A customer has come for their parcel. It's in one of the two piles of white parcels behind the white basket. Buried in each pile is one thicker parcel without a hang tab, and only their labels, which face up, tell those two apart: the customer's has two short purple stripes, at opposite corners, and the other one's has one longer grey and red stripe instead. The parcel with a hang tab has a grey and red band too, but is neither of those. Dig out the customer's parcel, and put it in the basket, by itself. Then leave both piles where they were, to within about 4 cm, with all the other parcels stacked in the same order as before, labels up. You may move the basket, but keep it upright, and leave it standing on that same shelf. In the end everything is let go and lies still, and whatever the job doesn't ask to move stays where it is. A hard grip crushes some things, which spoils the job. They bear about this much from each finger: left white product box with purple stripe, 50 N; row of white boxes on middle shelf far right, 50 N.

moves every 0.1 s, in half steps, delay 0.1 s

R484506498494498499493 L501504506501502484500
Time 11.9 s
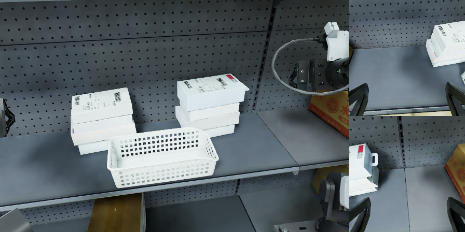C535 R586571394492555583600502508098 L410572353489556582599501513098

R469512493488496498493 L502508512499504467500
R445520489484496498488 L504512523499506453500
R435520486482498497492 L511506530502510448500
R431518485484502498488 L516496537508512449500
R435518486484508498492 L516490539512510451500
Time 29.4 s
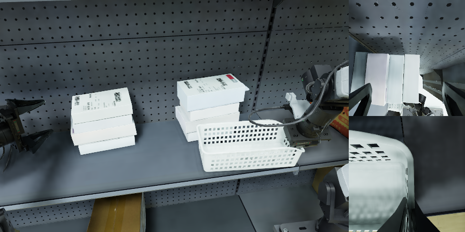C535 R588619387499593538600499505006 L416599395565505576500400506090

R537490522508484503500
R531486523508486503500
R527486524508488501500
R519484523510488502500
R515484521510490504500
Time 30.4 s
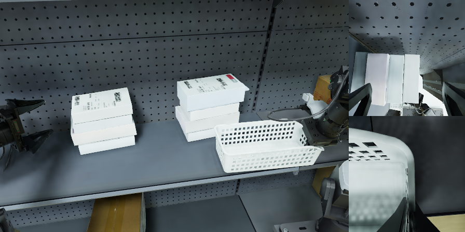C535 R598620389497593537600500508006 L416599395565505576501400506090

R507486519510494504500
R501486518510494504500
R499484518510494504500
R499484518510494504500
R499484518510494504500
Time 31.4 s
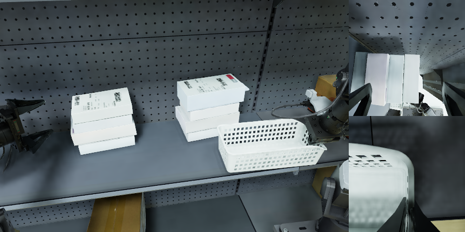C535 R599618391495591540599500511006 L416599395565505576501400506090

hold
R498498500500500500519
R500496500500500500519
R498482500505496497521
R498470498509490493511
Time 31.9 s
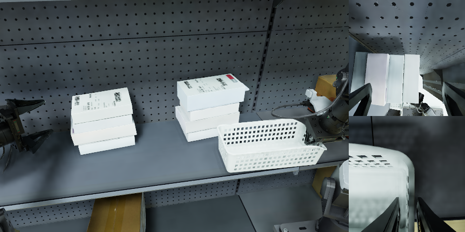C535 R599618391495591541599500512029 L416599395565505576501400506090

R491442494514484490512
R483422491516480486507
R481430489512482488500
R474436486512480488506
R462446482512474488506
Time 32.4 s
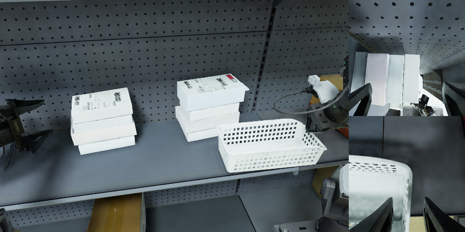C535 R598604392498585553597490520042 L416599395565505576501400506090

R447454479517470484507
R438458482522466479505
R426472482522466479507
R423490476520470479505
R448504482511482481500
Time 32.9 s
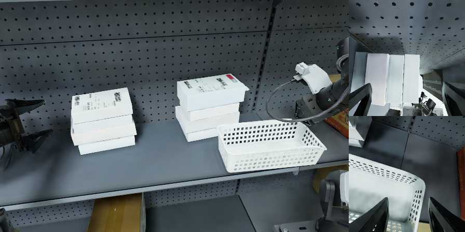C535 R584594390492575565588475541053 L416599395565505576501400506090

R452500486515486482505
R449498492517488480505
R449500492517490482500
R448496496521492483505
R449494500523496483505
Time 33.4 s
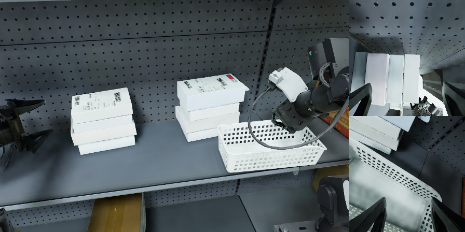C535 R569592387486569571575461553060 L416599395565505576501400506090

R451498500523496485500
R451496500527498486500
R451496504529498484500
R457496505526498488500
R454494511528500488500
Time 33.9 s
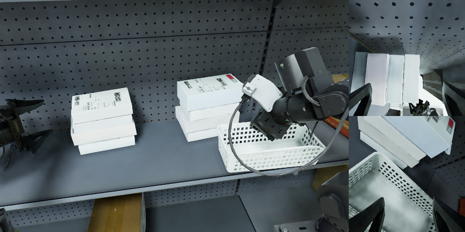C535 R553591384479561576560446560062 L416599395565505576501400506090

R447496514528498488500
R438498510528496488500
R435496512530496491500
R435492516532496493500
R428488517533492493500
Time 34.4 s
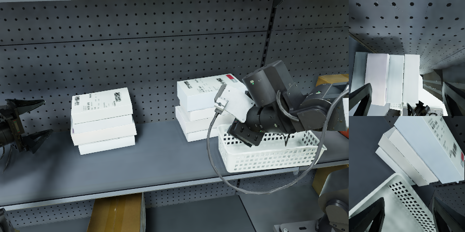C535 R538594384475555580547434559062 L416599395565505576501400506090

R453486517527498496500
R451486515527496496500 L502502502
R443484515529494496500 L503504505502502500500
R423490512530490493500 L505506507502504500500
R442486511525494496500 L505508507
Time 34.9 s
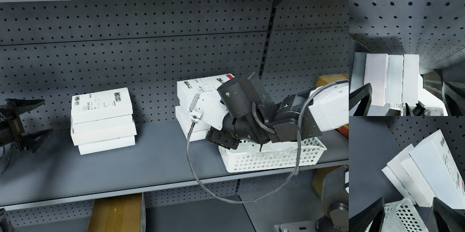C535 R524597385470548582534425556062 L417598395566504575501400504090

R439474517528492500500 L507514509498506498500
R428464521530490503500 L508516513498506498500
R412470519533486499500 L509518518498506498500
R406476518533482495500 L512516516499508496500
R408476518535482495500 L512516516501508496500
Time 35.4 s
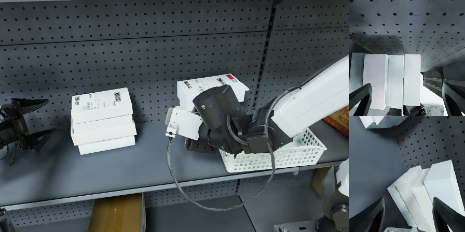C535 R510599386463541583520416551062 L419599397568504573501400504090

R420472518533484499500 L510512514500506498500
R420474518535480497500 L510510512
R418478517535474493500 L513506510
R422492520538470492500 L513506510
R430500521536468489500 L510508512
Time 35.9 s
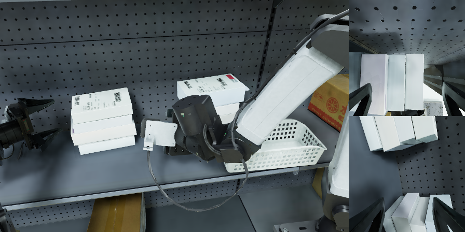C535 R494602390452532582504408538062 L422600399571503571501400503090

R446508524533472493500 L507510509
R459508526531476497500 L505510509
R468504523526482500500 L503512507
R475500516522486501500 L503512507
R482488511517490505500 L501514504
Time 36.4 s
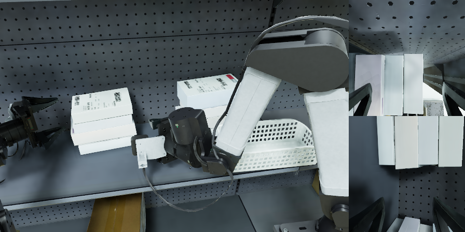C535 R486610393442526577490404525062 L424599400571503571501400502090

R486490510515492504500 L501514504
R492496511514492504500 L501514504
R492504511512494502500 L502514502494498497500
R494508509512494500500 L502514502494498497500
R494504509512494500500 L502514502
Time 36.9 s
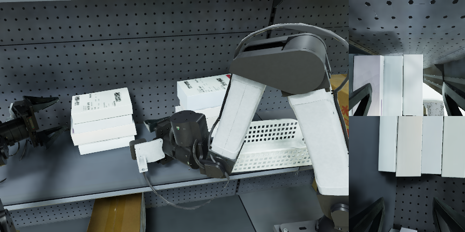C535 R484611394437522574487403518062 L424599400570503571501400502090

R494504511512494500500 L502514502
R498500510510496502500 L502512500
R499498508508498503500 L500508500
R501494504505500505500 L500504500
R503494505503502505500
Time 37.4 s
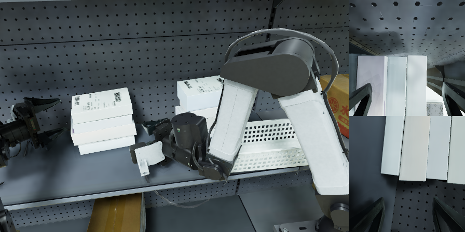C535 R482612395433520572485402513062 L424601400570503571500400504090

R505496505503504505500
R505498505501504504500
R507500505
R507500505
R506500503
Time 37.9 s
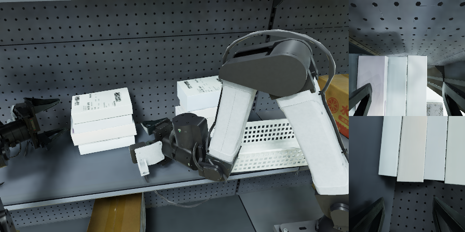C535 R482612395433518572486402512062 L424601400570503571500400504090

R504502501
R504504499
R502504498
R502504498
R502504498
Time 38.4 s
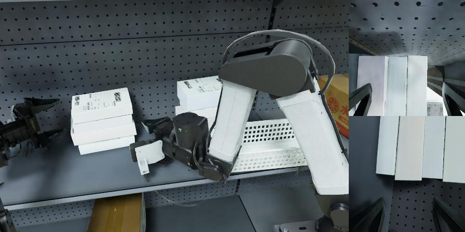C535 R483611396434517573487402512062 L424601400570503571500400504090

R502504498
R502504498
R502504498
R502504498
R500504498
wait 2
R494506511
R487510520 L502500500500496500500
R476514535
R467510545 L502498500500494502500
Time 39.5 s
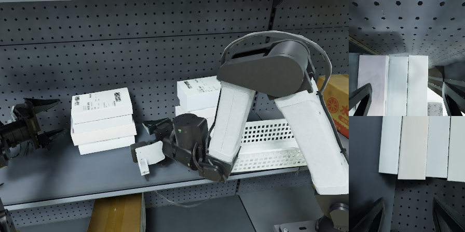C535 R482613398435519573487402513062 L425602400570504572499400506090

R464504547 L499496504502492502500
R463504543 L501494504501492504500
R464504537 L501492504503492505500
R462504537500494498500 L501488504505492505500
R464504535501494496500 L501484504507492505500
